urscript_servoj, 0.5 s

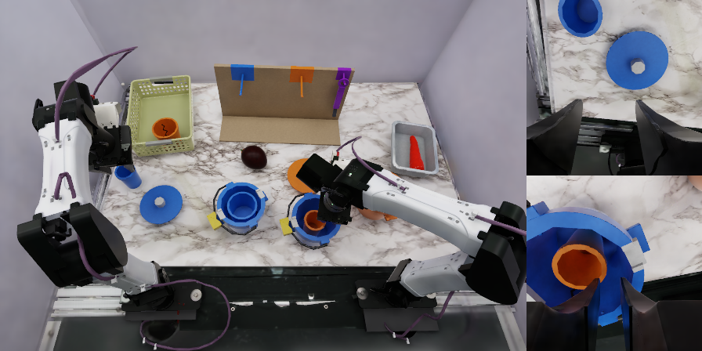R joints 48 81 60 -62 18 60, 177 -134 116, 30 -11 -95, -22 -98 4, 21. L joints 19 88 84 -67 4 11, 288 406 199, 33 6 -94, 14 -99 -1, 56. Camera -109 44 852, 49 -1 -87, -1 -100 0
servoj([0.8443, 1.4153, 1.0544, -1.0783, 0.3118, 1.0413]) # right
rq_move(195) # right
servoj([0.3378, 1.5373, 1.4746, -1.1735, 0.0722, 0.1890]) # left
rq_move(95) # left

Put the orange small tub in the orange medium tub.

servoj([0.8482, 1.4276, 0.9694, -0.9478, 0.3086, 1.0453]) # right
rq_move(196) # right
